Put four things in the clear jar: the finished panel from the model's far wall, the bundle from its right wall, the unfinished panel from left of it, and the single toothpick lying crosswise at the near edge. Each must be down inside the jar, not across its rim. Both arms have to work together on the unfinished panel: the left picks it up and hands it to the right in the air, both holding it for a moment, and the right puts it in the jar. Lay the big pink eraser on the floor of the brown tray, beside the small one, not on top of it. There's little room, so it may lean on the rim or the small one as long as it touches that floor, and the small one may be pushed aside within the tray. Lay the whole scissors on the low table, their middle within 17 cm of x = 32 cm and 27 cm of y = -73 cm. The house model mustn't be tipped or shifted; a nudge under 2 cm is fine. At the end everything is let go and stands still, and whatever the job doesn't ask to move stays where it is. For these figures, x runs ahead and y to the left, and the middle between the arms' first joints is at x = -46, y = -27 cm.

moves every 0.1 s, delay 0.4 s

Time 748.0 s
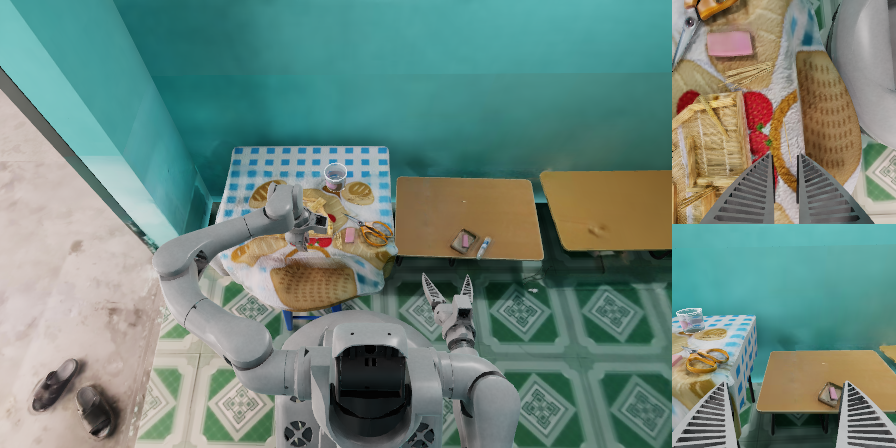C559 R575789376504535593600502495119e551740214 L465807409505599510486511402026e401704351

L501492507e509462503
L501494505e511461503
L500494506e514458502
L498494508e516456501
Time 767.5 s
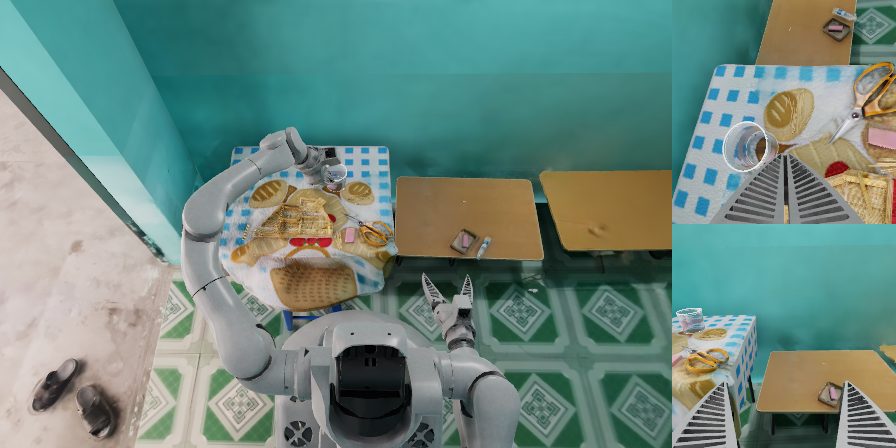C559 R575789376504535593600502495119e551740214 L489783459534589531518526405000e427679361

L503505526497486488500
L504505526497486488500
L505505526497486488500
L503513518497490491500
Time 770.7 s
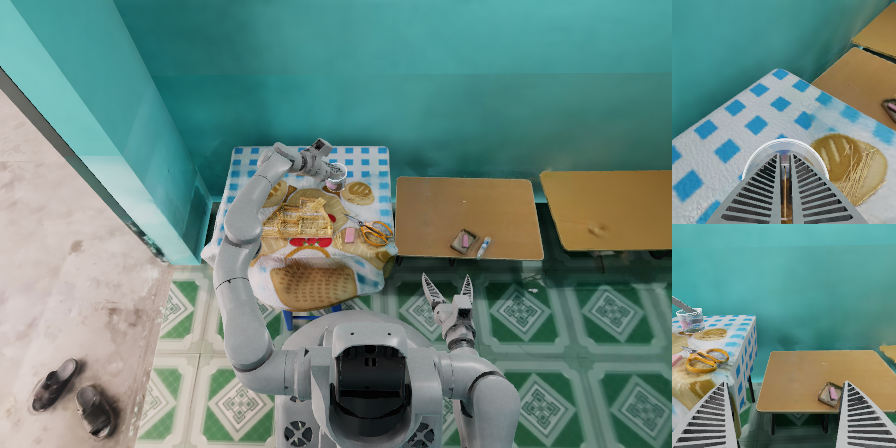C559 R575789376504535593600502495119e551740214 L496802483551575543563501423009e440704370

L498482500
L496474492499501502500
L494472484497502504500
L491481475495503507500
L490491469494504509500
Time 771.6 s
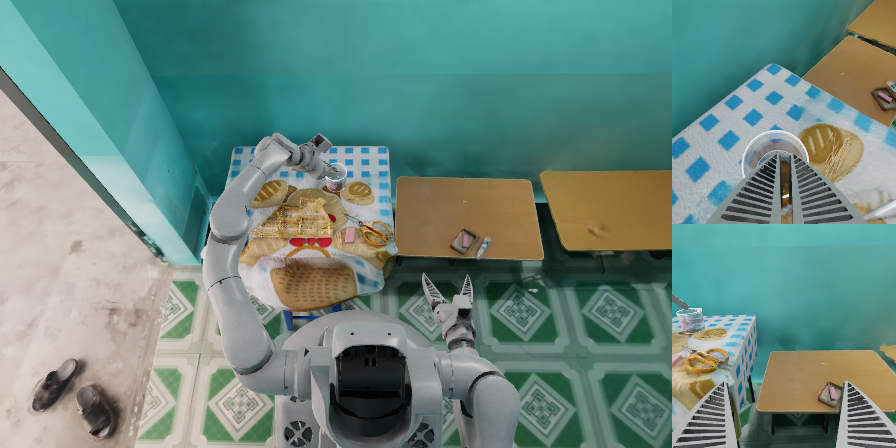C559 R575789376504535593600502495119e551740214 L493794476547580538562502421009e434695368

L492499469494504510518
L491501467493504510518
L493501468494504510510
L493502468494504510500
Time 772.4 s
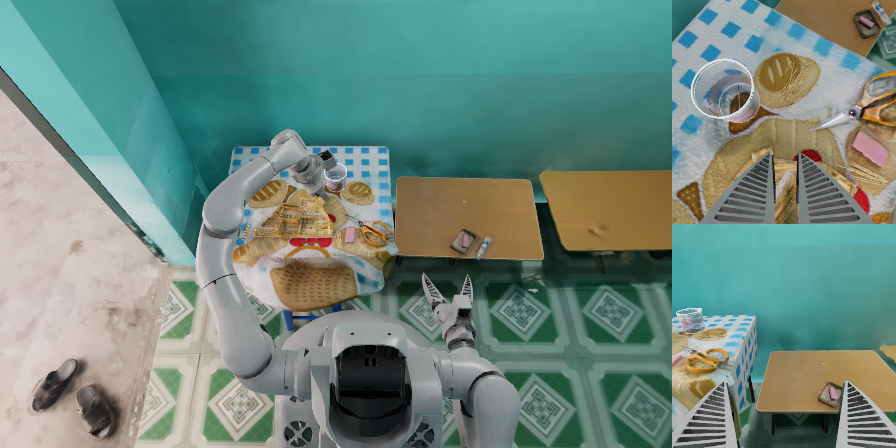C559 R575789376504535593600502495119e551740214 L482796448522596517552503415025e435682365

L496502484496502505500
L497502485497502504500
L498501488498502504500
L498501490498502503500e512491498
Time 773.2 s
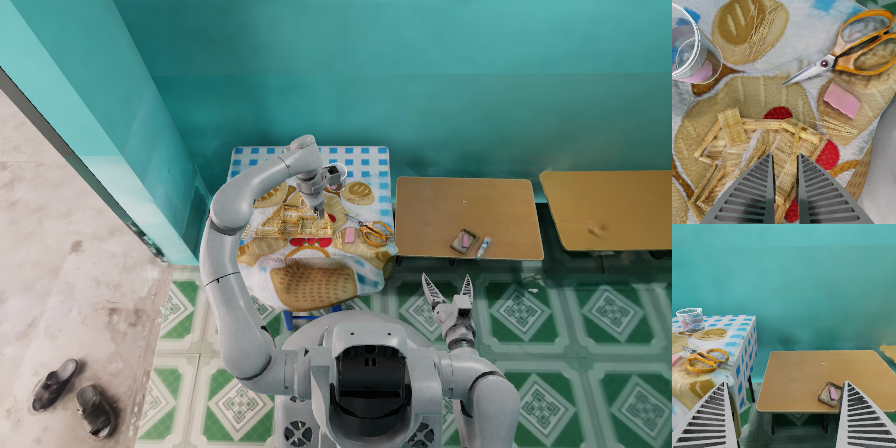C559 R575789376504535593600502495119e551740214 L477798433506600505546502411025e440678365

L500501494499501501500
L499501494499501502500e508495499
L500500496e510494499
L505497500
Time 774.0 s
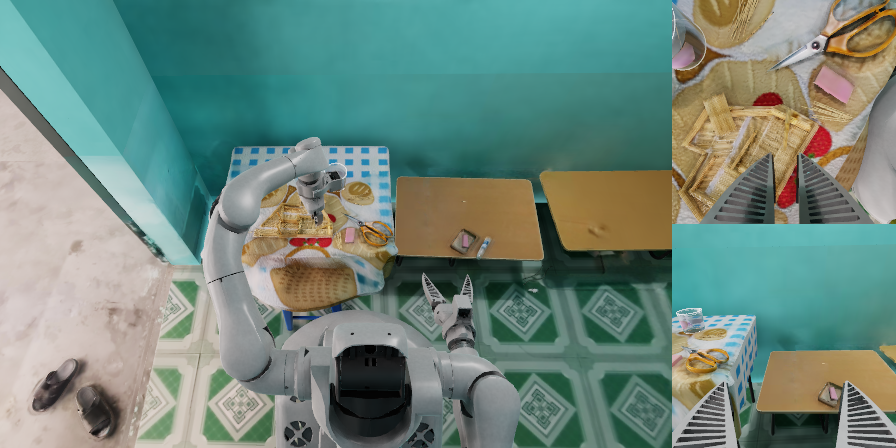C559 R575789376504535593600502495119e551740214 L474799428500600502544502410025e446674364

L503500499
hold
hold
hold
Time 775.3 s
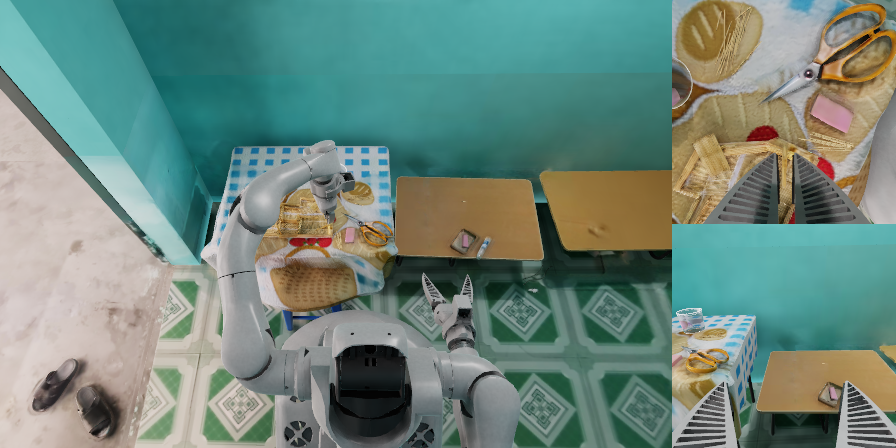C559 R575789376504535593600502495119e551740214 L486805432501600502536502407015e455680366

L498503501
L498502502500500500495
L498501501500500500495
L497501501500500501495
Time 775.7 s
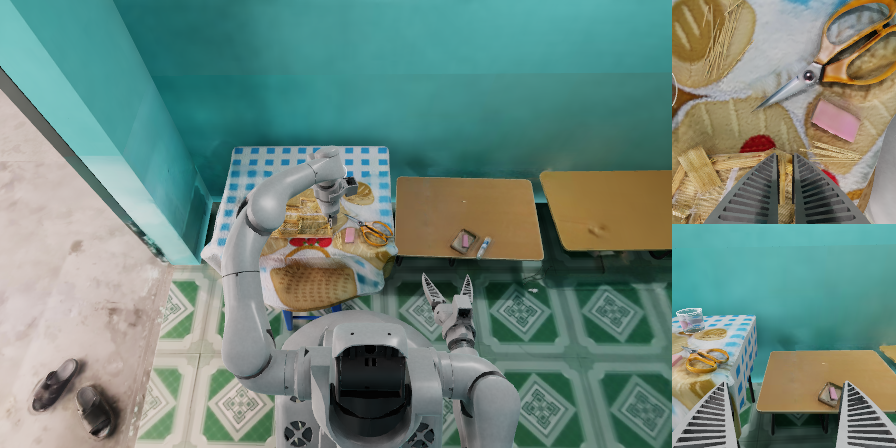C559 R575789376504535593600502495119e551740214 L487810432501600502536501407015e458684367

L497501501500500501495
L498500501500500500495
hold
hold
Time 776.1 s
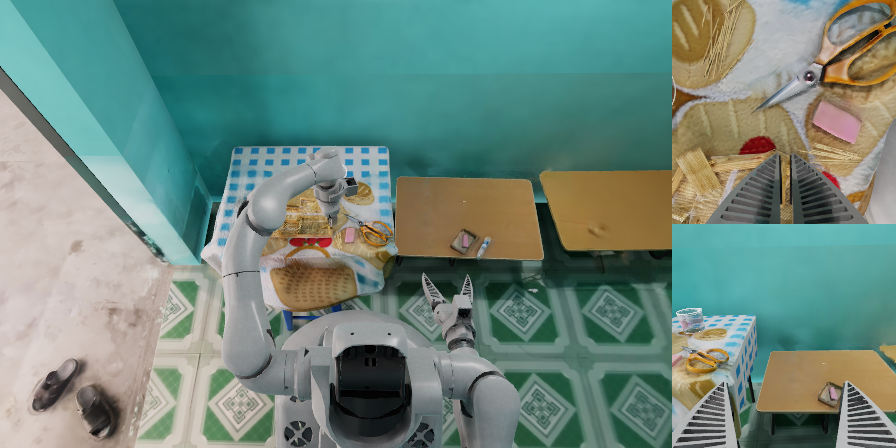C559 R575789376504535593600502495119e551740214 L487811432501600502536501407009e458684367

hold
L500495500500500500506
L500490500
L500477500
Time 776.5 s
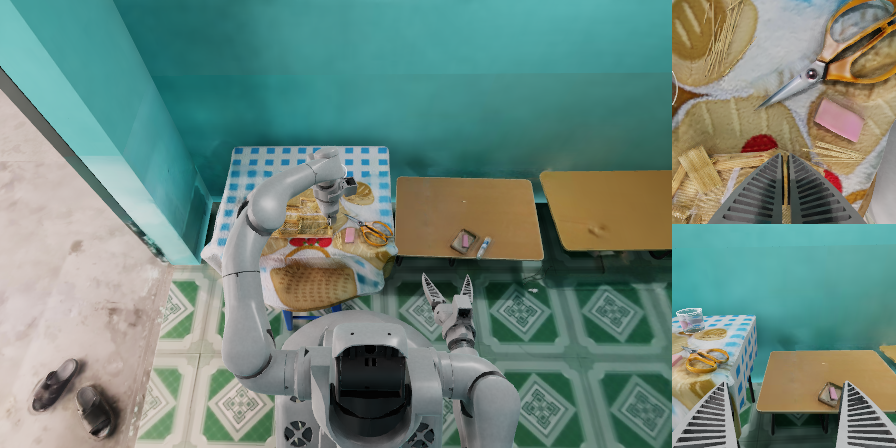C559 R575789376504535593600502495119e551740214 L486811432501600502536501407005e458684367

L499466500
L498476502
L498491503
L498499500
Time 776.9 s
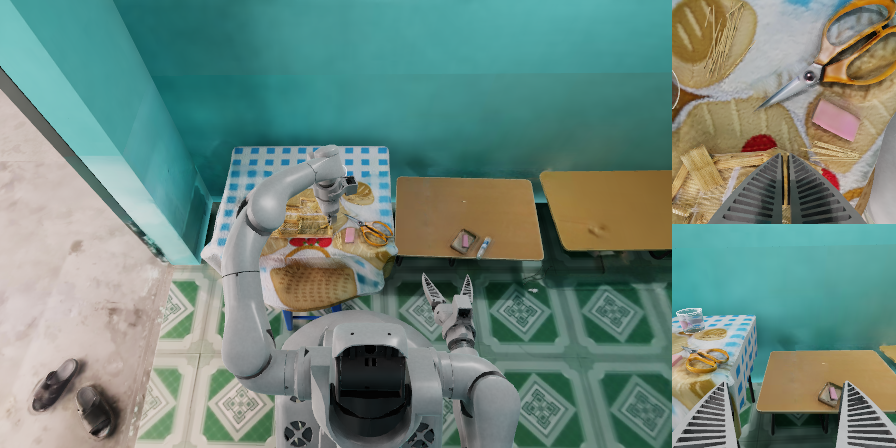C559 R575789376504535593600502495119e551740214 L487810432501600502535501407005e458684367

hold
hold
hold
hold
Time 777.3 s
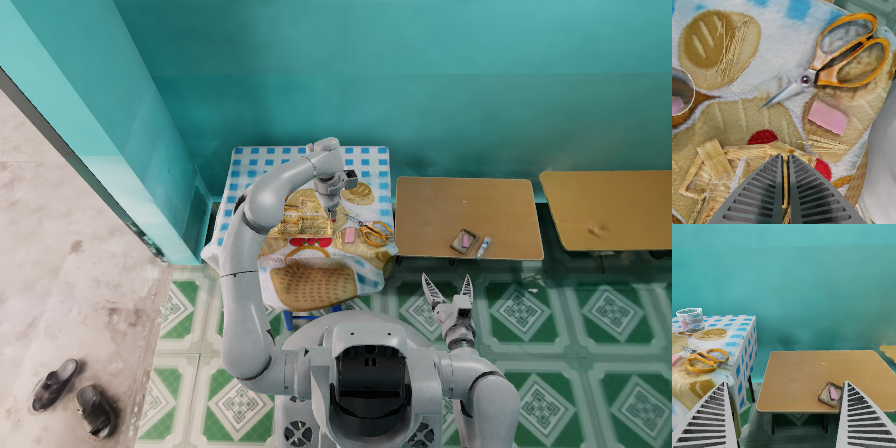C559 R575789376504535593600502495119e551740214 L487801432501600502535501407005e458679366

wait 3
L502487516503493497500
L504474532506487493500
L504469540508484491500
L503470539508483491500
L502477536507484492500
L502483534507485493500
L503491523504489495500
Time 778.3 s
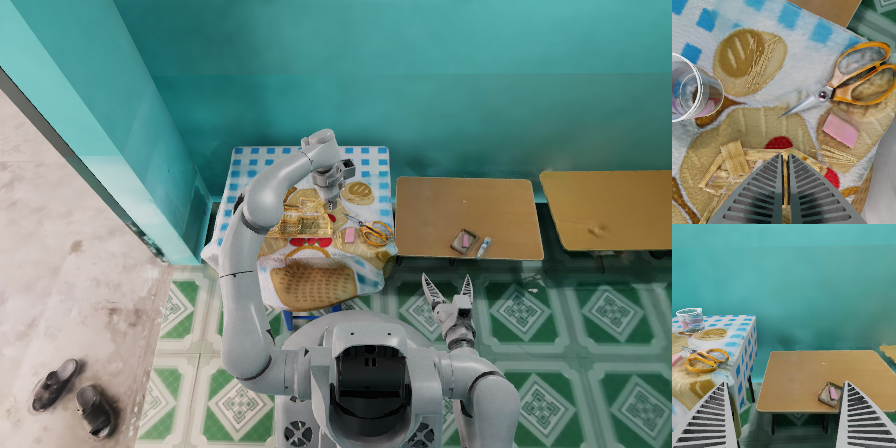C559 R575789376504535593600502495119e551740214 L488795441506599508546504411005e457678365

L503494523504489494500
L506493530506487492500
L502497521504490495500
L501501522504490495500e509508502
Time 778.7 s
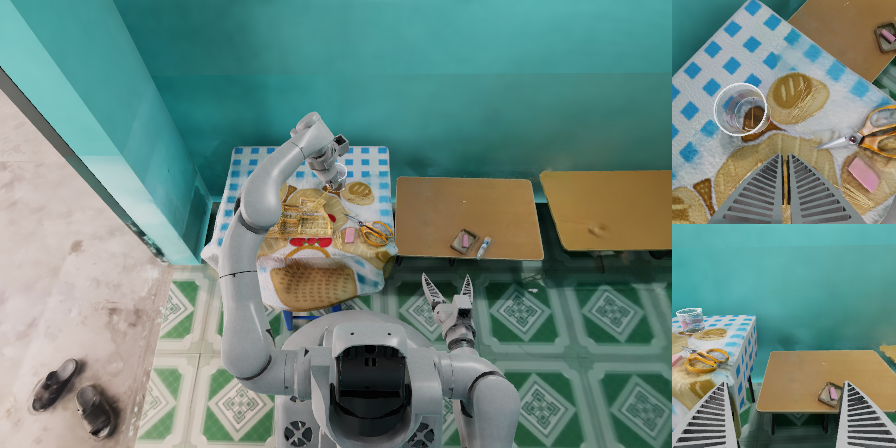C559 R575789376504535593600502495119e551740214 L489785455514597521565507424005e456678365

L505500530506487493500
L503498525505491495500
L505501523505491494500
L506501532507487493500
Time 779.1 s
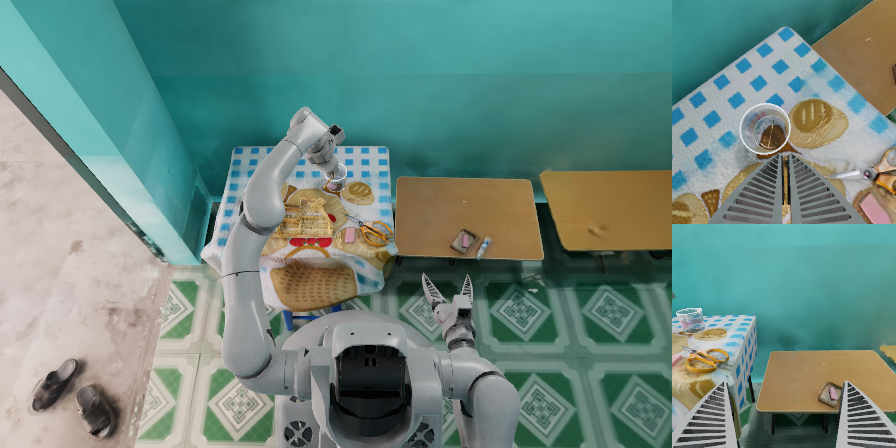C559 R575789376504535593600502495119e551740214 L491783465518594530576506436005e457681366

L502503522504490495500e514513502
L503512510502495497500
L504516509502497498500
L502523505e499514503
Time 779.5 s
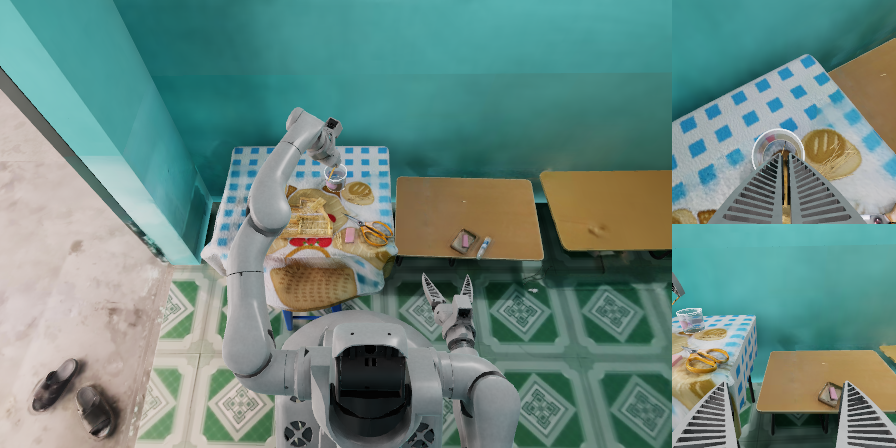C559 R575789376504535593600502495119e551740214 L493782477520589540586504449005e460684367

L503526501
L501527500
L501523500
L502516500
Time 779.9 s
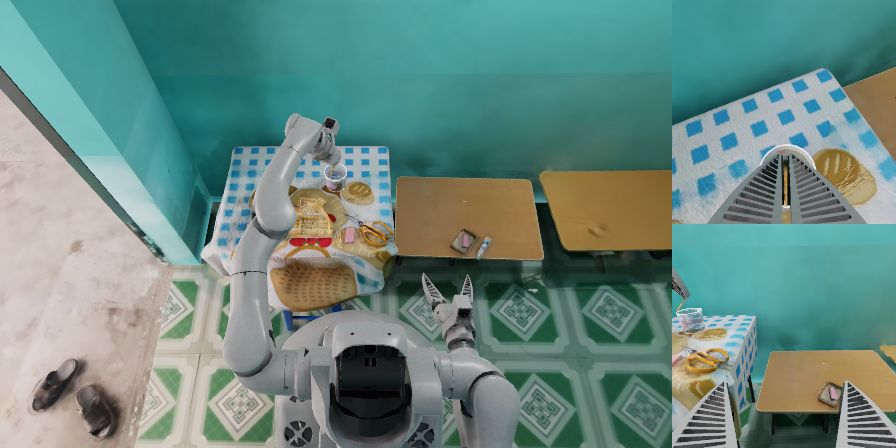C559 R575789376504535593600502495119e551740214 L493786482520587545590502456005e462689368

L501514500
L501513501
L500512500
L500510500
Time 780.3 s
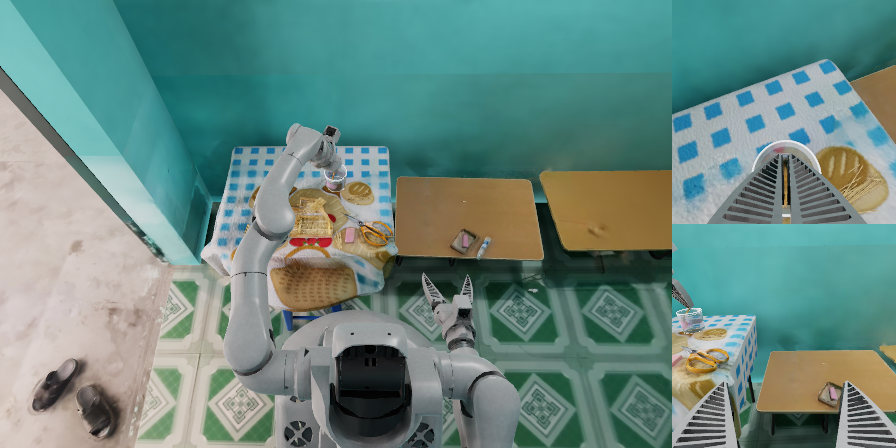C559 R575789376504535593600502495119e551740214 L493794482520587545590502456005e461693369

L500508500
L502506501
L502505501
L501506501
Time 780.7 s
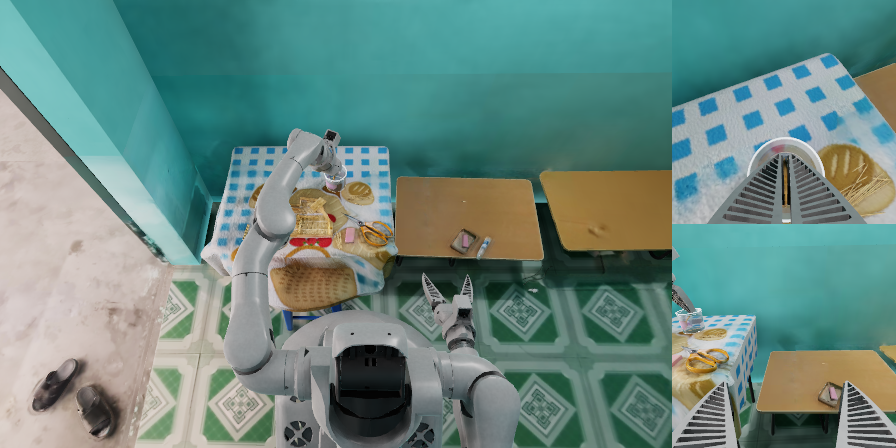C559 R575789376504535593600502495119e551740214 L493799482520587545590502456005e461696369

L500506500
L500505500
L501503501500500499514
L502501501500500499507
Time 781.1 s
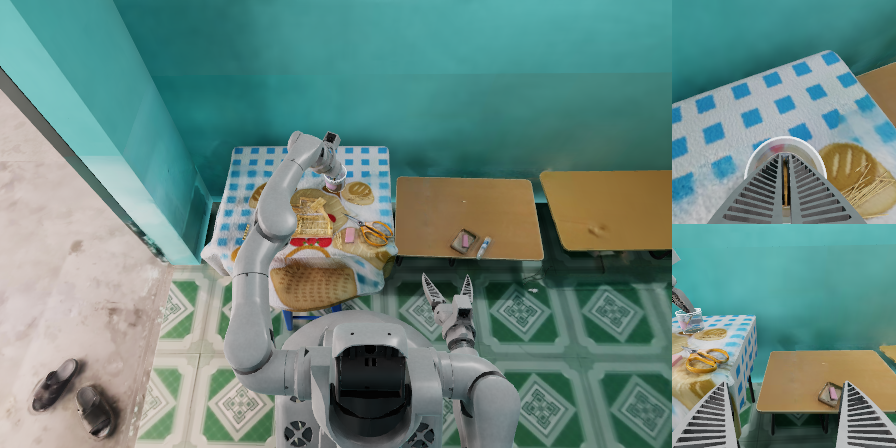C559 R575789376504535593600502495119e551740214 L494802482520587545590501457005e462697369

hold
hold
hold
hold
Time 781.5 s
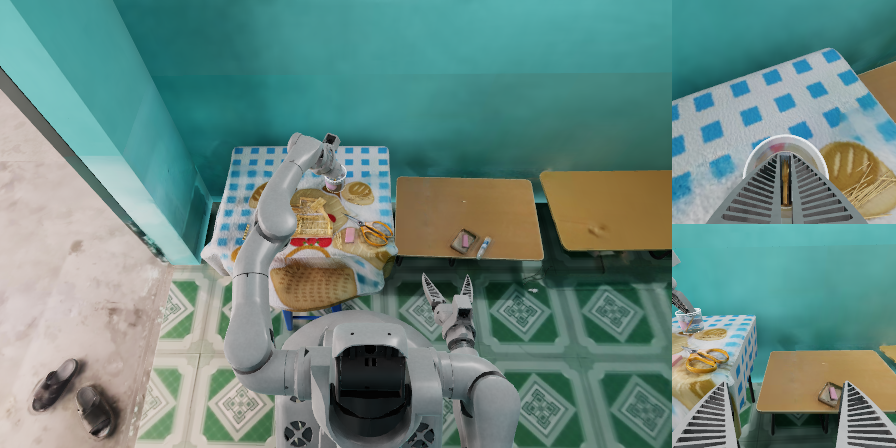C559 R575789376504535593600502495119e551740214 L494803482521587545590501457011e462698370

hold
hold
hold
hold
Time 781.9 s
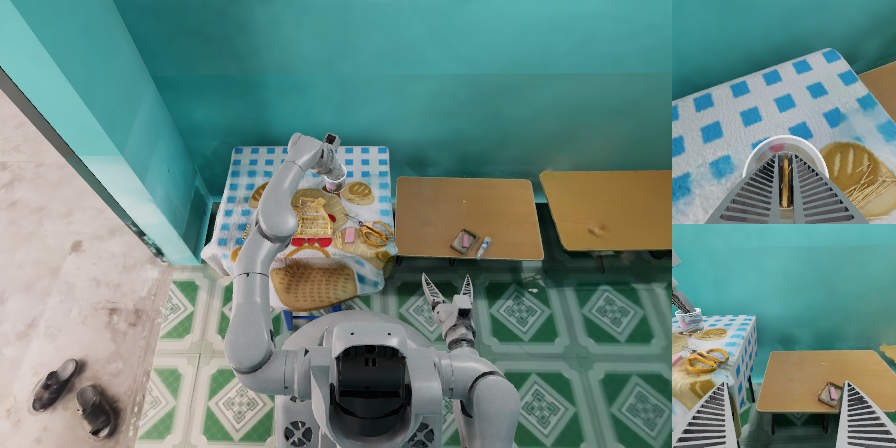C559 R575789376504535593600502495119e551740214 L494803482521587545590501456012e462698370

L500493500
L500485499
L497475495500500501500
L496469492499501501500
L489477483497505505500e486478497
L485487475495509509500
L481494471495511512500
L482495471495511512500
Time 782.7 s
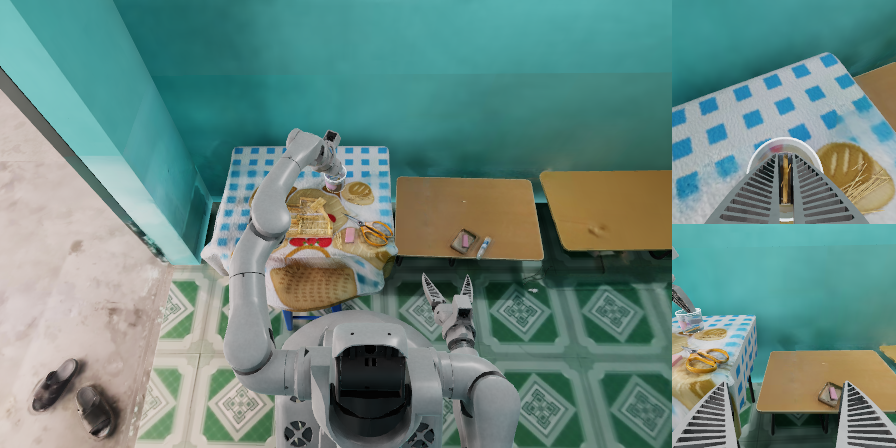C559 R575789376504535593600502495119e551740214 L493797481520587545590503456012e458694369

L482501472495510512518
L485505476496509510518
L489506481496507508511
L491506485497505506527e503494498
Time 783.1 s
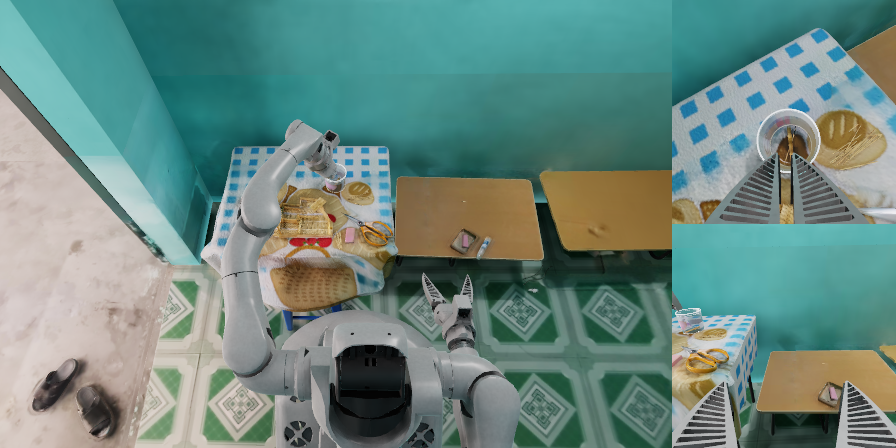C559 R575789376504535593600502495119e551740214 L486794471513592537583511445012e454686368

L494506488498504505525
L498504491499503503514
L498504493499503502500
L496504494499502502500
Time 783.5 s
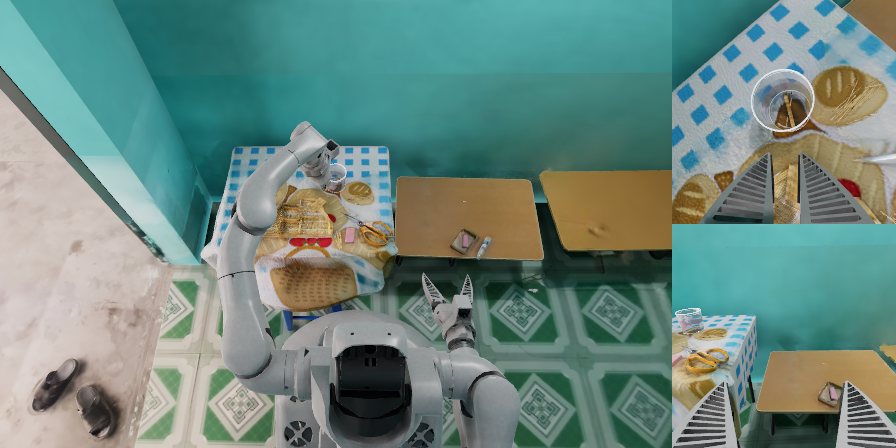C559 R575789376504535593600502495119e551740214 L479796462503595531574519435034e453683367

L497503496499502502500
L497502496e506497499
L499502496499501502500
L502499498
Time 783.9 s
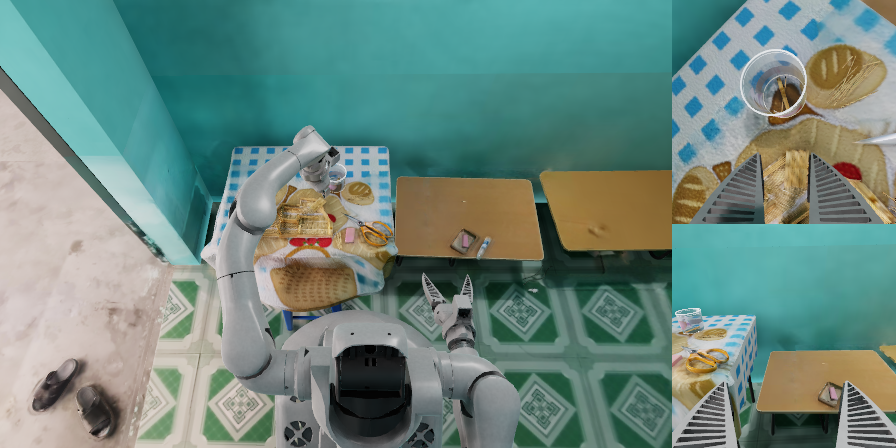C559 R575789376504535593600502495119e551740214 L477799459500596529570521431052e453682367

L501501497500502501500
L499501497
hold
hold
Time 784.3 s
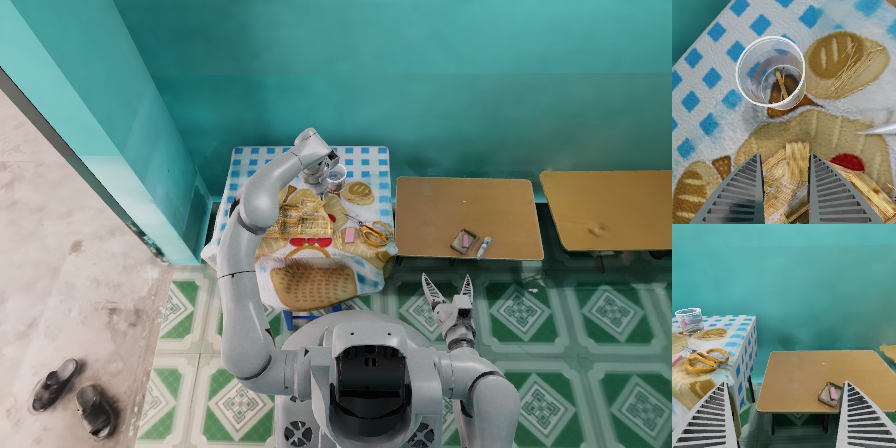C559 R575789376504535593600502495119e551740214 L476800457498596528568522430052e454681367

hold
hold
hold
hold
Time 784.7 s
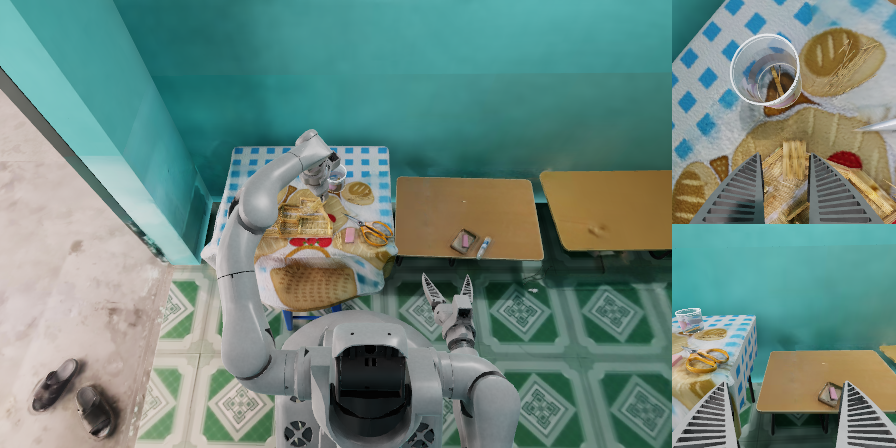C559 R575789376504535593600502495119e551740214 L476801456498596528567522429052e455682367

hold
L507512504496503497495
L515524509492506494495
L514530507494505495493
L512529502497503497500
L505522499
L502514499
L500508499
L500505499
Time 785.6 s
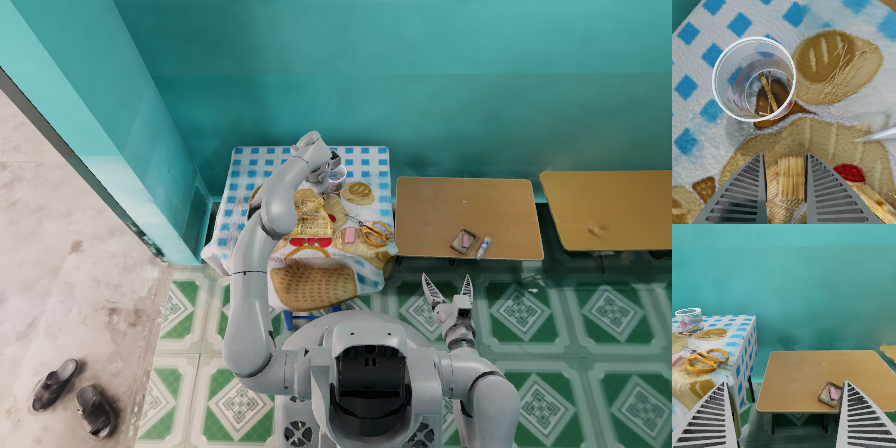C559 R575789376504535593600502495119e551740214 L479807459504598521564514424045e464691368

L500503499500500500495
L499501499500500500495
L501500499500500500492
L502500500500500499492
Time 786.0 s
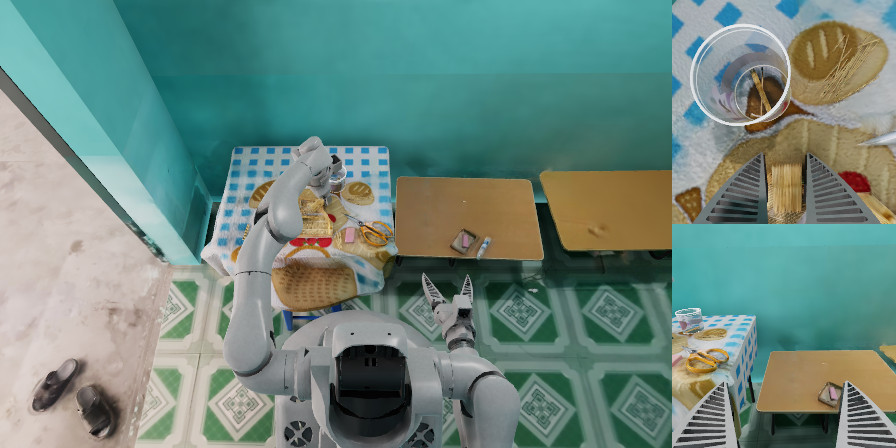C559 R575789376504535593600502495119e551740214 L480813459506598520563512423043e467697368

L503500499499500499492
L502500499499499499492e503503500
L499501500500500501495
L498502499500500501495
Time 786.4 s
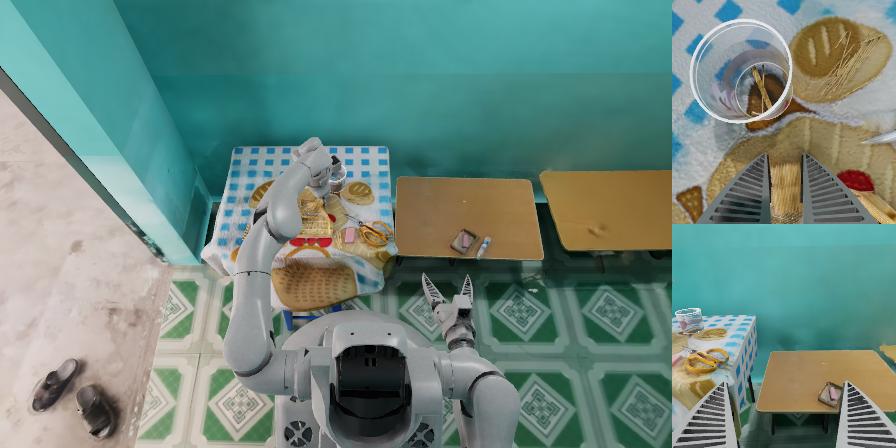C559 R575789376504535593600502495119e551740214 L479813459505598520563513423034e466697369

L498495500500500500506
L499489500
L500476500
L502466499
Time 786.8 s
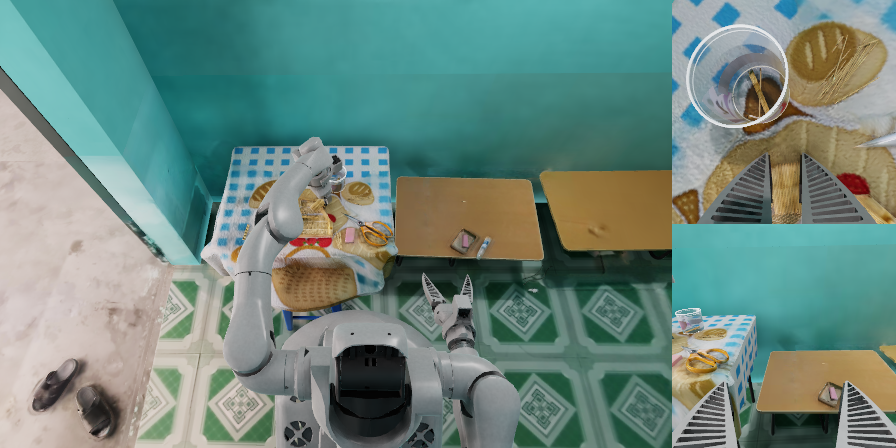C559 R575789376504535593600502495119e551740214 L481813459506598520563512423032e467697369

L502475501
L501490502e504497499
hold
L503497501
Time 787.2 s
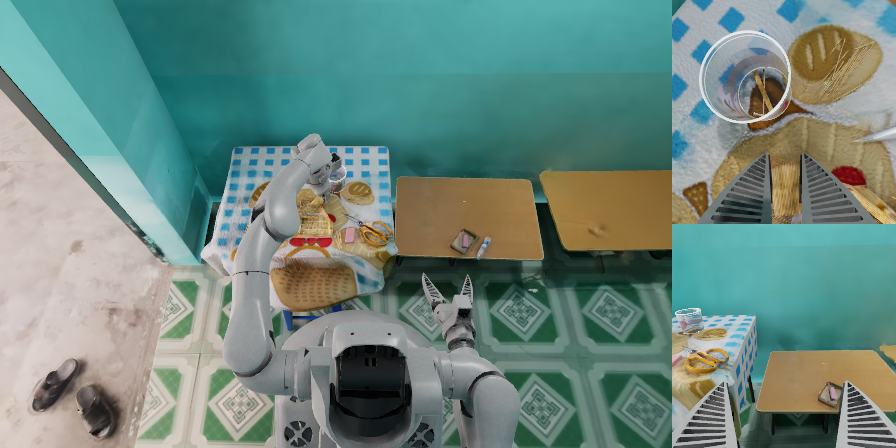C559 R575789376504535593600502495119e551740214 L480808459505598520563512423032e465694368

L503497501
L502498501
hold
hold
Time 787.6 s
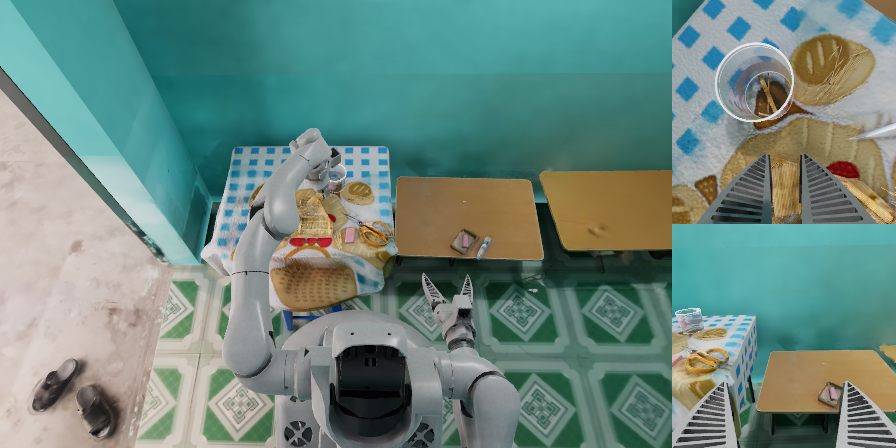C559 R575789376504535593600502495119e551740214 L479804459505598520563512423032e465691368

hold
hold
L505488507504500494500
L510477515509500487500
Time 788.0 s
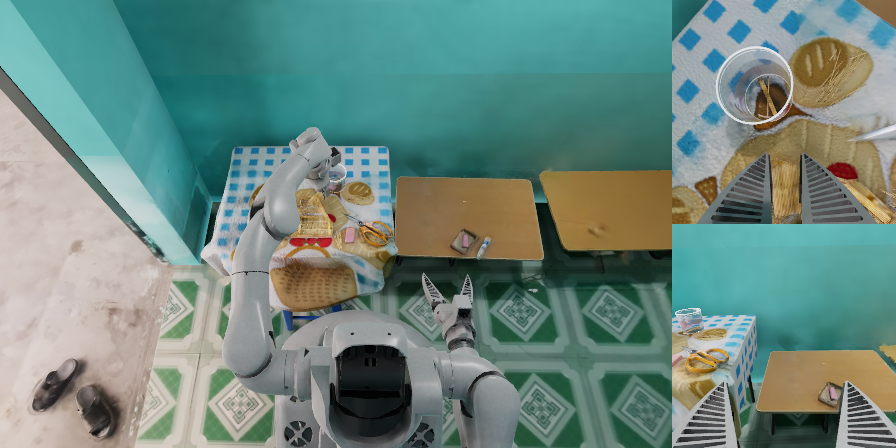C559 R575789376504535593600502495119e551740214 L480803459506598520563512423032e464689368

L507468519511500484500
L505467519511499484500
L507470519511499484500
L508472519510500483500
L508476518510500483500
L508480518510500483500
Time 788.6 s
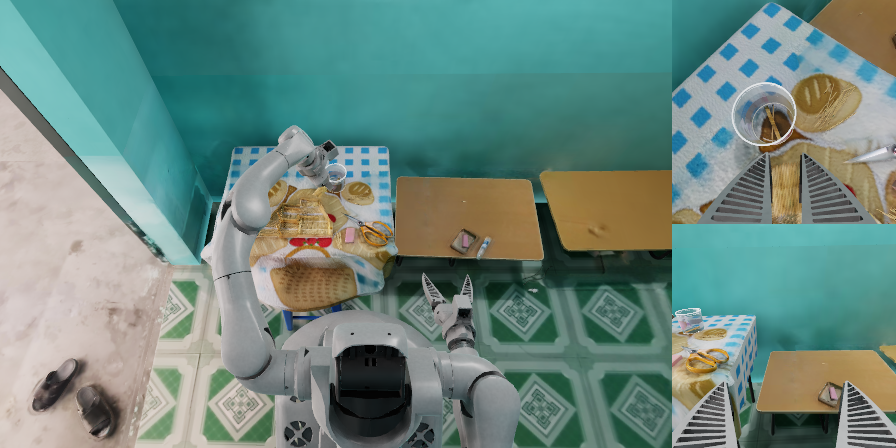C559 R575789376504535593600502495119e551740214 L485795465522593531564510424032e448682367

L508488516510500484500
L509493517510499484500
L508499515509499485500
L507504513508500486500
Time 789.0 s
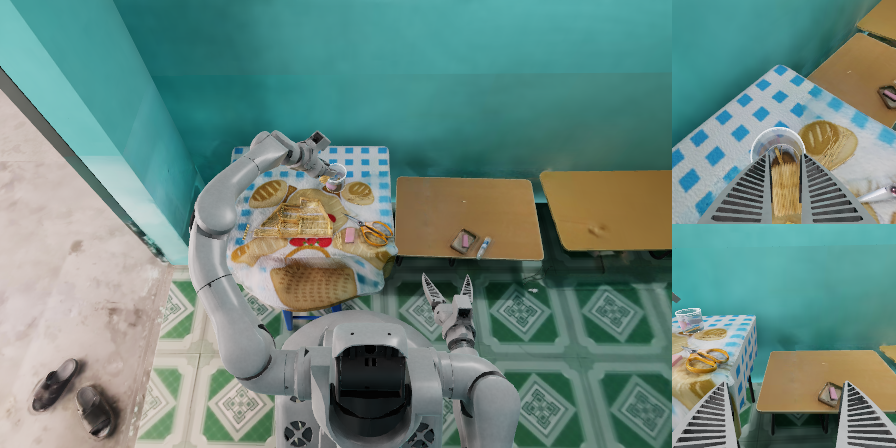C559 R575789376504535593600502495119e551740214 L489784473543579543565506424032e431681363

L503515507505500491500
L499524503502499496500
L499525500
L500522500
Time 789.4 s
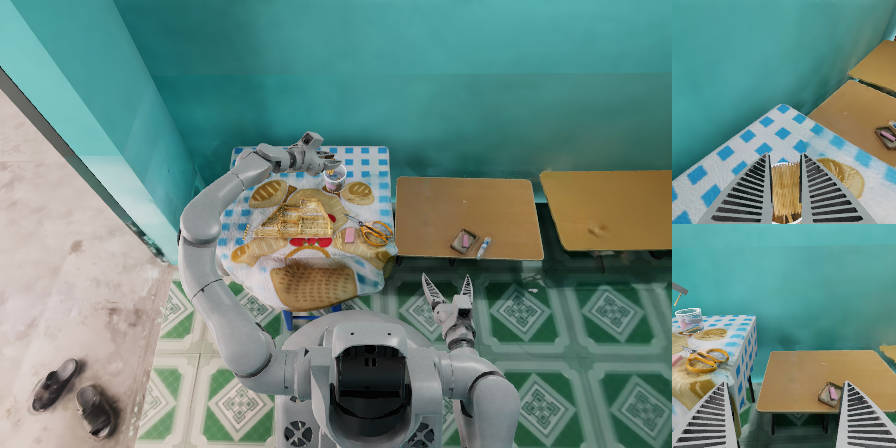C559 R575789376504535593600502495119e551740214 L494781480557563553566503425032e422688362

L500516500
L499514500
L499512500
L500512499
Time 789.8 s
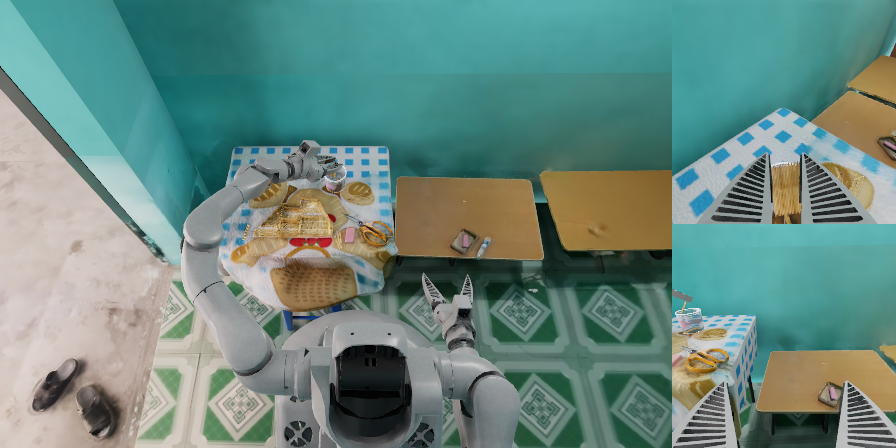C559 R575789376504535593600502495119e551740214 L495788482562556556566501425032e420697363

L500510499
L499508500
L499507500
L499507499
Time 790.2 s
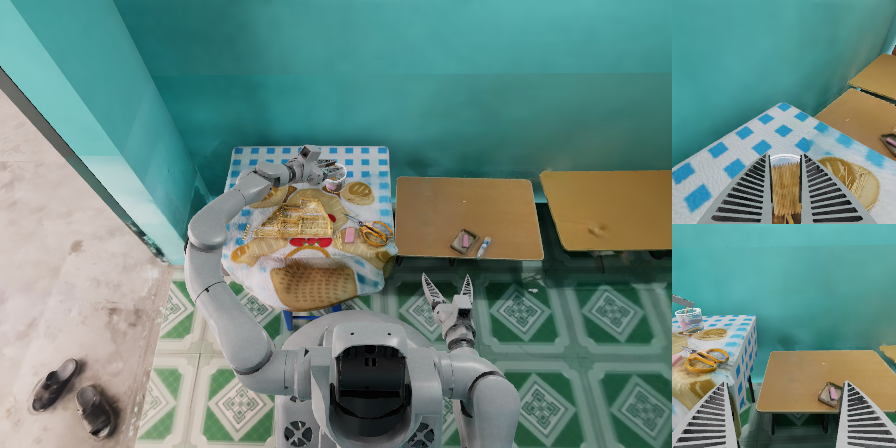C559 R575789376504535593600502495119e551740214 L495793482562556556567501425032e422700364

L499507499
L499507499
L499505499
L499504499499500501514
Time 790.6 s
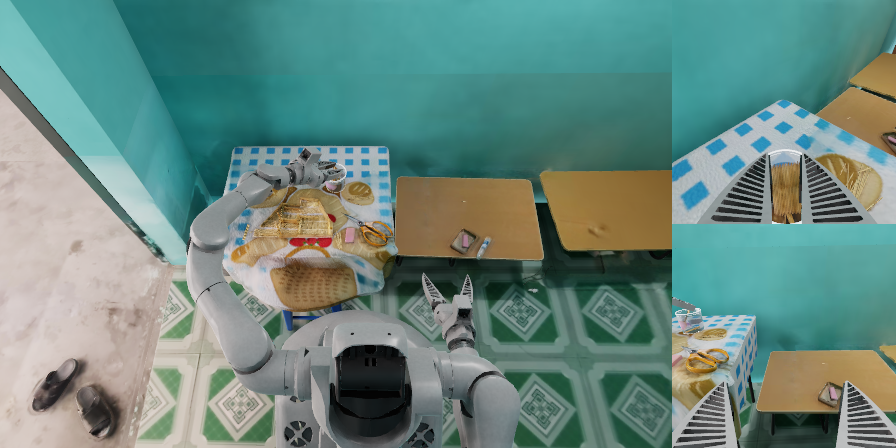C559 R575789376504535593600502495119e551740214 L495796482562556556567501425032e422702365

L499502500
hold
L499501500500500500493
L499501499500500500492
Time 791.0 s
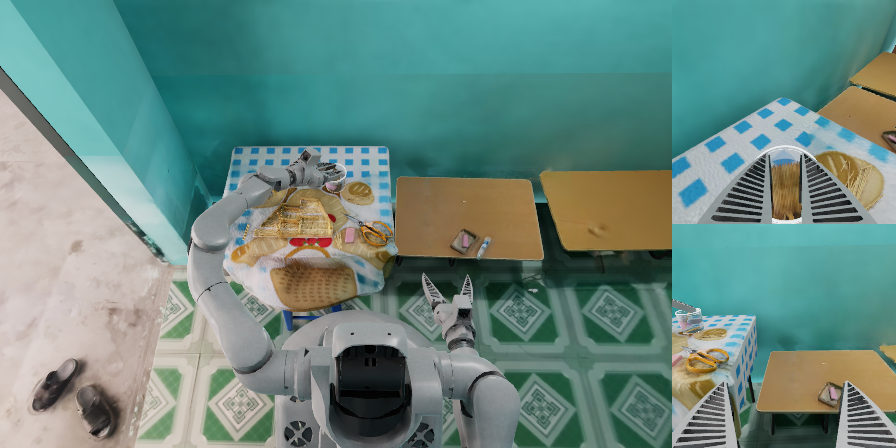C559 R575789376504535593600502495119e551740214 L495797482562556556567501425034e423703365

L500501499500500500495
hold
hold
hold
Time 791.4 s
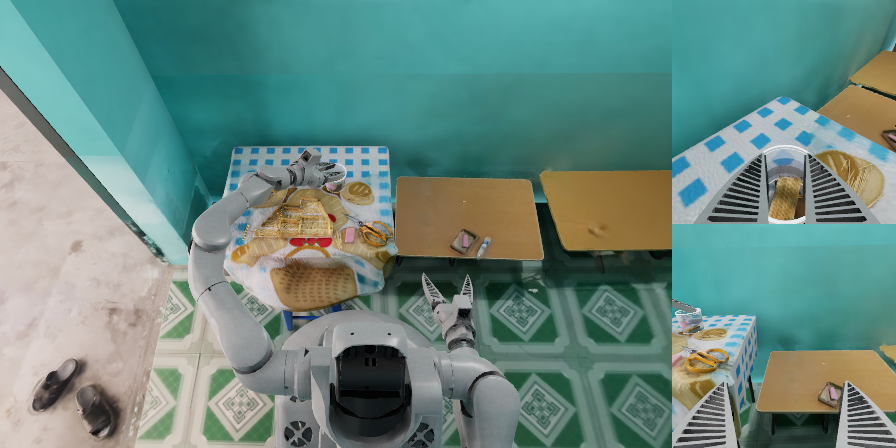C559 R575789376504535593600502495119e551740214 L495798482561556555567501425038e423703365

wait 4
L498491499
L497483498
L489484495502505505500
L482491491503510510500
L480494490504512512500
L480494492505513513500
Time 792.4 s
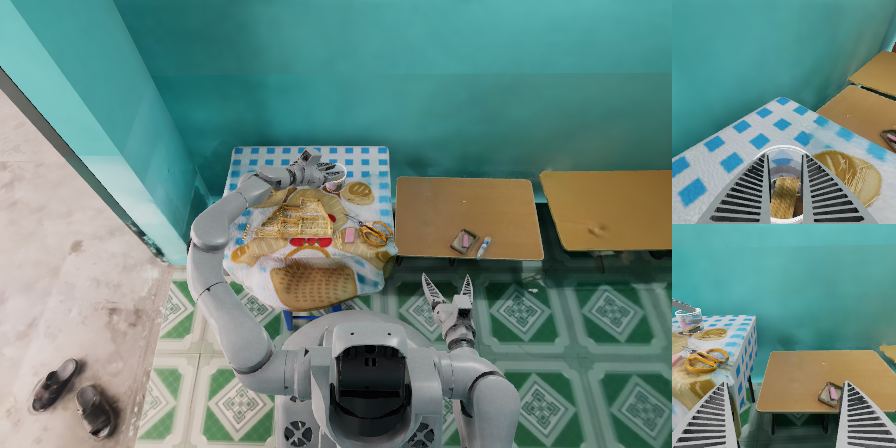C559 R575789376504535593600502495119e551740214 L495797481562556555566501425035e422702365

L480494492505514513500
L480494492505513513500
L481495492505513513500
L482495491504514513500
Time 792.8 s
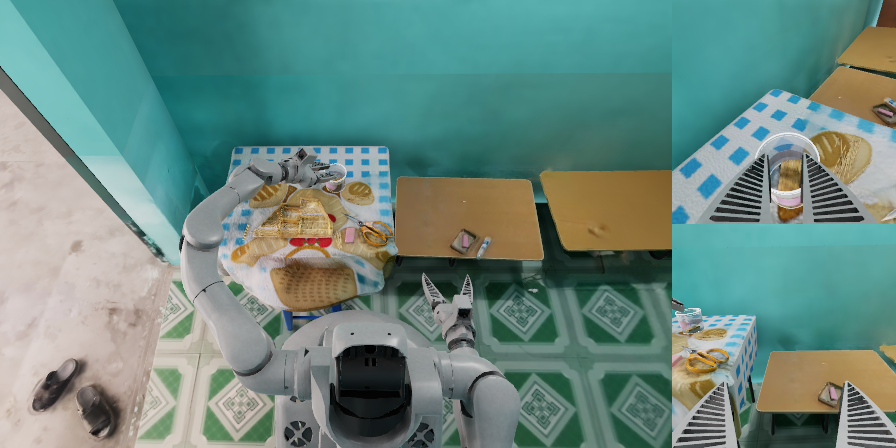C559 R575789376504535593600502495119e551740214 L489794477561562550556511418035e421697363

L481495491504514513500
L481495492505513513500
L481496491505513513500
L482495491505514513500
